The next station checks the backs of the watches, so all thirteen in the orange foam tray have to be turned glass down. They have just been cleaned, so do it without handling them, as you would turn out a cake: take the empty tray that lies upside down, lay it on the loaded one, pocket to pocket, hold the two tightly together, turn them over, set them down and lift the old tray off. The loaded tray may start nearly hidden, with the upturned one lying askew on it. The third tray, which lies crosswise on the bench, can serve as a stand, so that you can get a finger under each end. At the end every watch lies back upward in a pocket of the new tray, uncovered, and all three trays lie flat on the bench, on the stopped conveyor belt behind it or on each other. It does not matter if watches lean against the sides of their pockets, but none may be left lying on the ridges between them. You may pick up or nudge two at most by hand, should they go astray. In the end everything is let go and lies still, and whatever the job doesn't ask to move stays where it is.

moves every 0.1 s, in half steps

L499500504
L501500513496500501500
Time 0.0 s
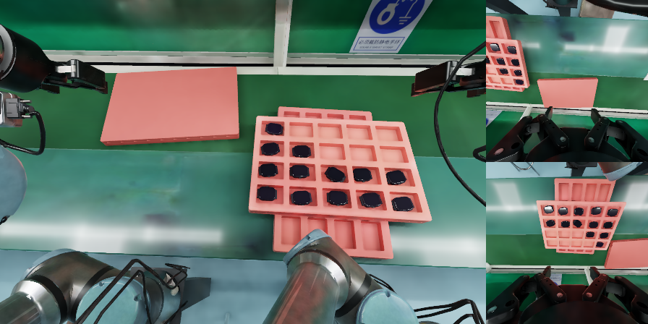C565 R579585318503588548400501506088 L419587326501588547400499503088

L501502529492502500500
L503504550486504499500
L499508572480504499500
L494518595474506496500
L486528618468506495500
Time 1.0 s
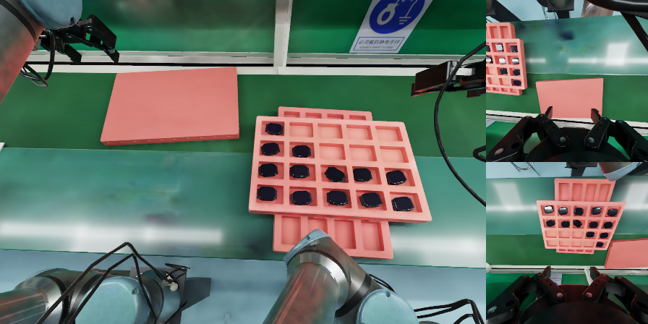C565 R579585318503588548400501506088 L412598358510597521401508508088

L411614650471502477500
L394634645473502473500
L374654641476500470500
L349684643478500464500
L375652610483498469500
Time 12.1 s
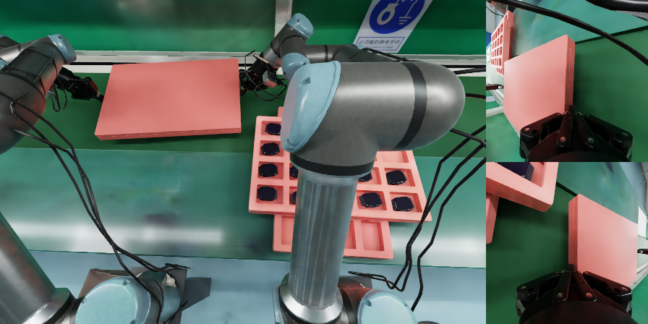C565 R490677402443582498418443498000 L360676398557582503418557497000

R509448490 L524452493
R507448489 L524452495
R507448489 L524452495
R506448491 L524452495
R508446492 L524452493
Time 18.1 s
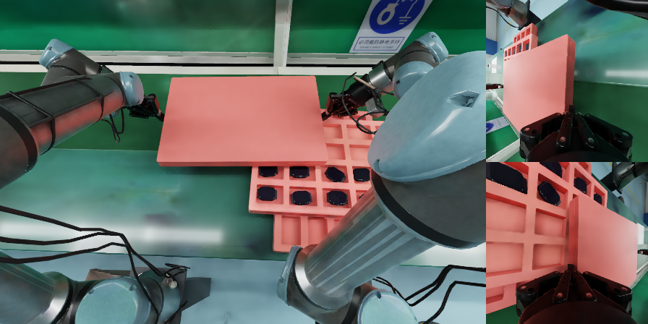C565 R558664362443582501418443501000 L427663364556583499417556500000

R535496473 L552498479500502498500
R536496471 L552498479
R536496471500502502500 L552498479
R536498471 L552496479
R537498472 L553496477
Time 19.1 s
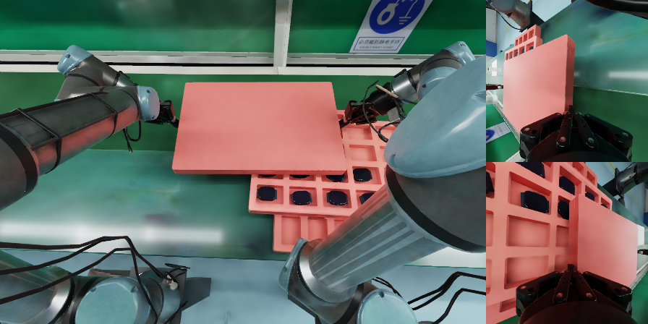C565 R571664354443582501418443502000 L440663357556583499417556502000

R535498473 L552498479
R536498471 L553498477
R536498471 L553498477
R536498471500502502500 L553498477
R536498471 L552498479
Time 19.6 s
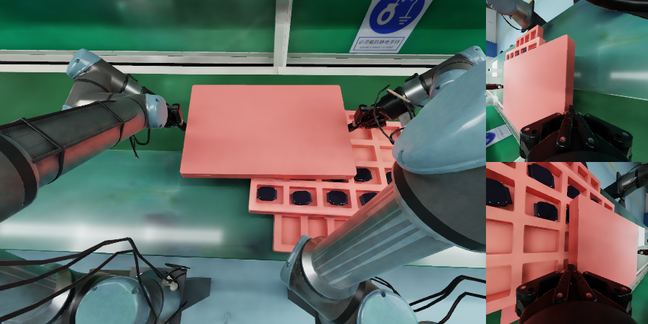C565 R577664350443582502418443502000 L446663354556583499417556502000

R536498471 L552498479
R536498471 L552496479
R536498471 L552496479500502498500
R536498471 L553496477
R535498473 L553498477
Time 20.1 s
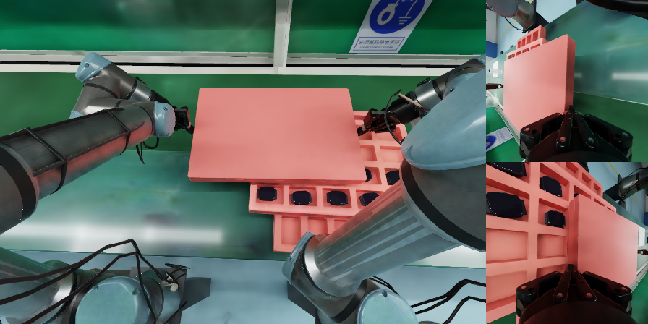C565 R584664346443582502418443503000 L453663351556583499417556502000

R535498473 L553498477
R536498471 L553498477500504498500
R535496473 L550498479
R535496473 L552498479
R535496473500502502500 L552498479
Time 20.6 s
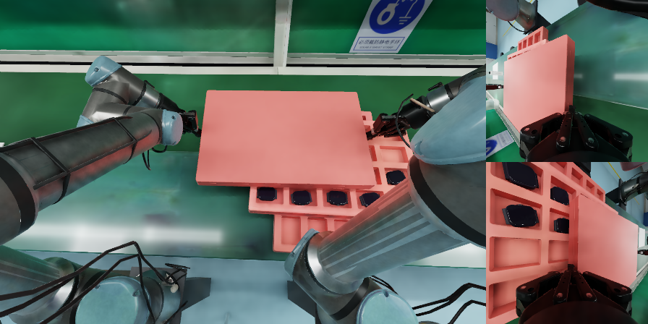C565 R590664343443582502418443503000 L459663348556583498418556503000

R535498473 L552498479
R536498471 L553496477
R536498471 L553496477
R536498471 L553496477
R536498471 L553496477
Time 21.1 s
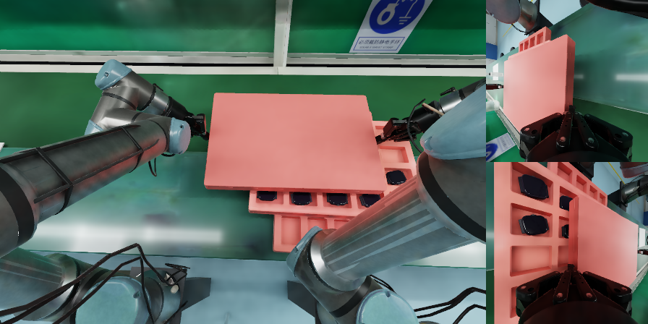C565 R596664339443582503418443504000 L465663344556583498418556503000

R535498473 L552498479
R535498473 L552498479
R535498473 L553498477499502498500
R535498473 L553496477
R536500471500502502500 L553496477
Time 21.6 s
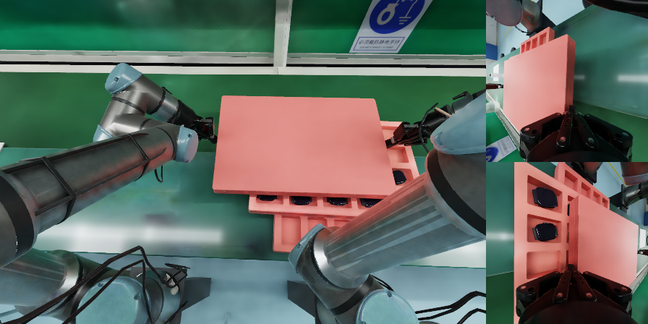C565 R603664335443582503418443504000 L472663341557582498418557503000

R536500471 L553496477
R536500471 L553496477500504498500
R536500471 L553498477
R535500473 L553498477
R535500473 L553498477
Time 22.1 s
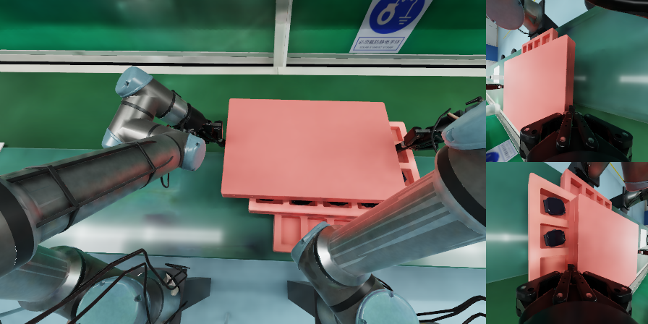C565 R609664331443582503418443505000 L478663338557582497418557504000

R535500473 L553496477
R535500473 L553496477
R535500473 L553496477
R536498471 L552496479
R533498473500502502500 L550496479
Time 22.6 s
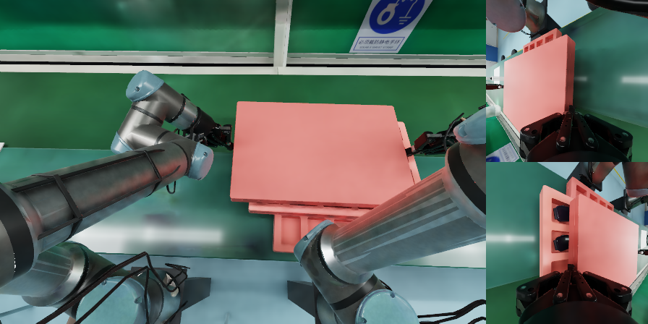C565 R615664327443582504418443505000 L485663335557582497418557504000

R531498474 L548496480
R528500476 L546496480
R525500479 L541496483
R521500480 L539496484500502500500
R519500482 L536496486
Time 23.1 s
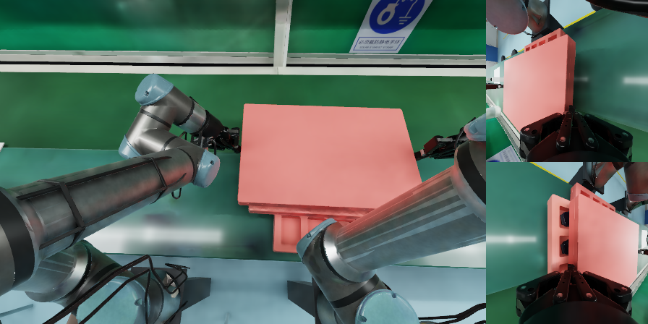C565 R621664324444583504418444505000 L490663332556583497418556504000

R516500483 L534496487
R514500485 L532496487
R514500485 L529496488
R511500486 L527496490
R509500488 L525496489
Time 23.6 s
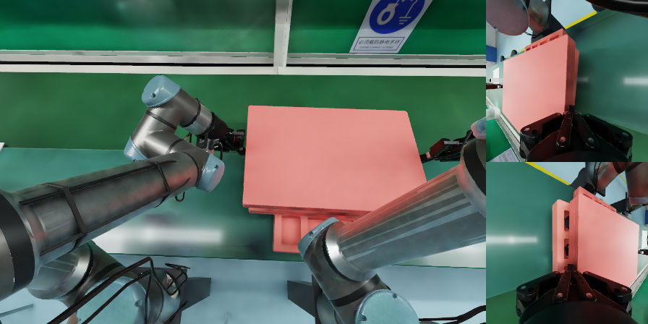C565 R624664322444583504418444505000 L493663331556583496417556505000

R507500489 L525496491
R506500491 L522496493
R504498491 L520496492
R502498492 L520496494
R502498492 L518496494500502498500
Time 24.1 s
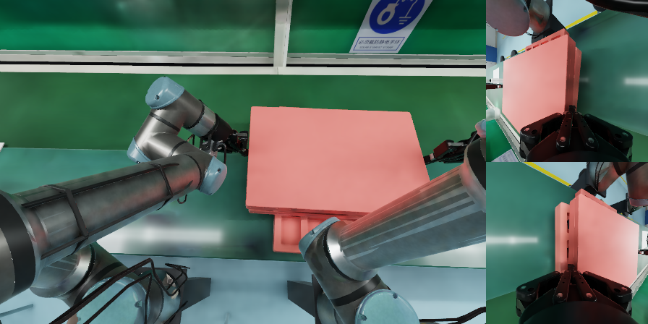C565 R626664321444583504418444505000 L496663330556583496417556505000

R500500492 L517496496
R499500494 L515496495
R499500494 L515496495
R497500493 L515496495
R497500493 L514496495
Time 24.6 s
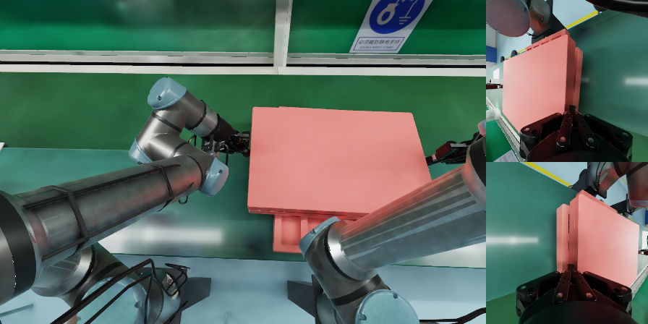C565 R627664320444583504418444505000 L497663329556583496417556505000

R497500493 L514496495
R497500493 L515496495
R499500494 L515496495
R499500496 L515496495
R499500496 L515496495
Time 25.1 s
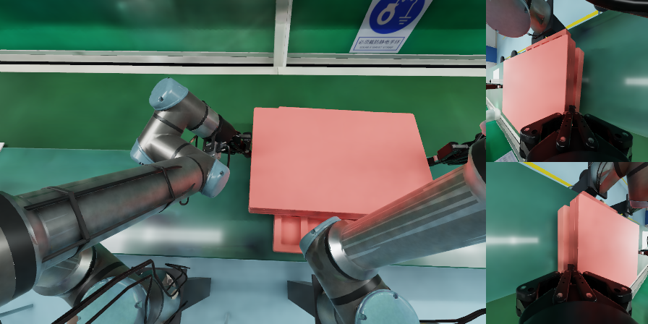C565 R628664319444583504418444505000 L498663328556583496417556505000

R497498495 L513496497
R497498495 L513496497
R495498497 L511496496
R493500496 L511496498
R492500498 L509496498
R492500498 L509496498
R492500498 L508496500
R492500498 L508496500
R490500498 L508496500
R490500498 L508496500
R490500498 L508496500
R490500498 L508496500
R490500498 L508496500
R492498498 L508496500
R492498498 L508496500
R492502500 L508500500
R492506500 L508502500
R492508500 L508506500
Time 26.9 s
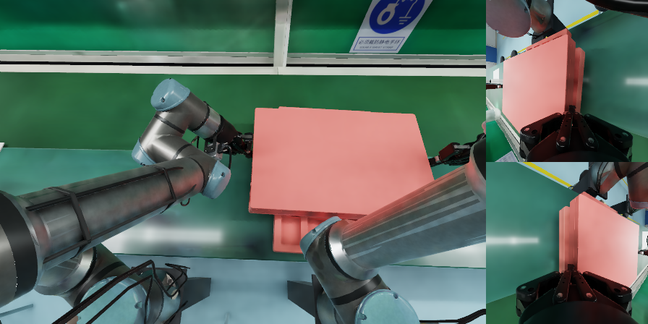C565 R629664319444583504418444505000 L499664328556583496417556505000

R492510500 L508506500
R492510500 L508508500
R492510500 L508508500
R491510502 L508508500
R491508502 L508508500
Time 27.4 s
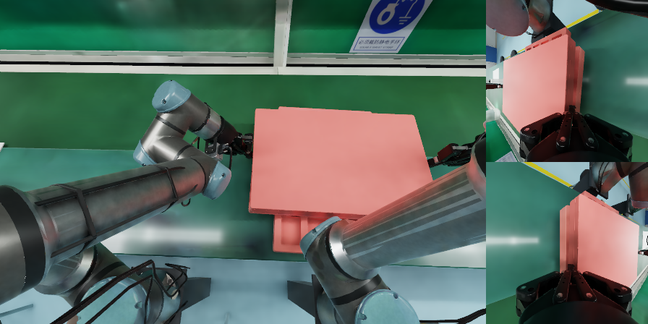C565 R629666319444583504418444505000 L499665328556583497417556505000

R491508502 L508508500
R491508502 L508506500
R491508502 L508506500
R491508502 L508506500
R492508500 L508504500
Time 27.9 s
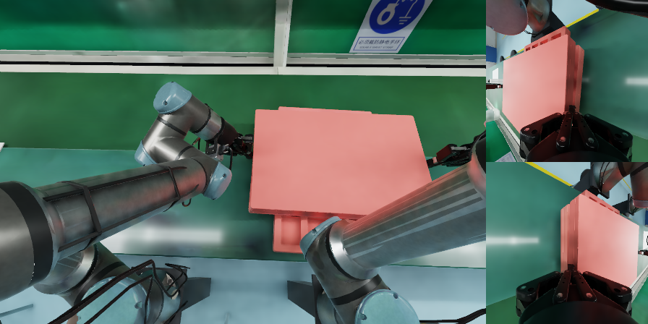C565 R630667319444583504418444505000 L499666329556583497417556505000

R492508500 L506506499
R492508500 L506506499
R492508500 L507506497
R492508500 L507506497
R492508500 L507506497
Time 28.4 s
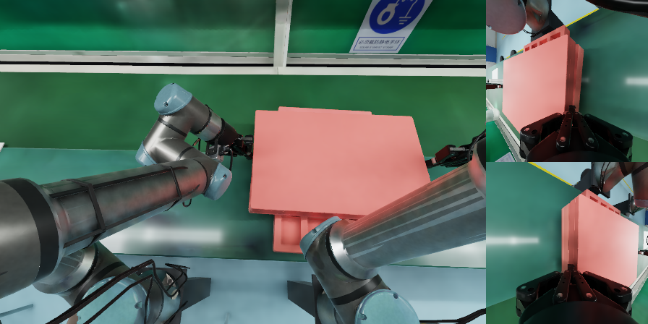C565 R630668319444583504418444505000 L499667329556583497417556505000

R492506500 L506504499
R492504500 L506502499
R492502500 L506500499
R492502500 L506498499
R492502500 L506498499
R492502500 L506498499
R492502500 L506498499
R492500500 L506498499
R492500500 L506498499
R492500500 L506498499
R490500500 L506498499
R490500500 L506498499
R490500500 L506498499
R498500500 L500500500
R506500499 L496500501
R517500498 L484500500
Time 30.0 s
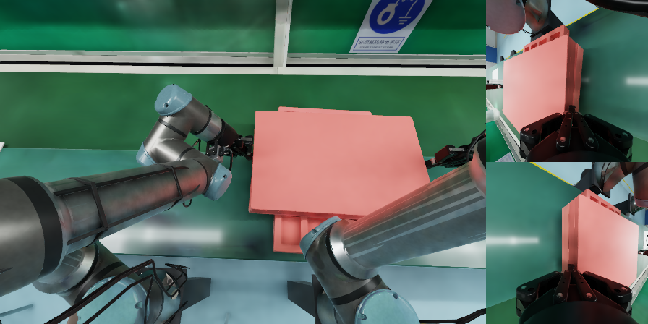C565 R630669319444582504418443505000 L499668329556583496417556505000

R529500499 L473502502
R528500496501500506500 L471504499492516498500
R523500497500500510500 L476504496484530498500
R514502495500500516500 L485504494477544494500
R507502496502502519500 L489504493471552491500
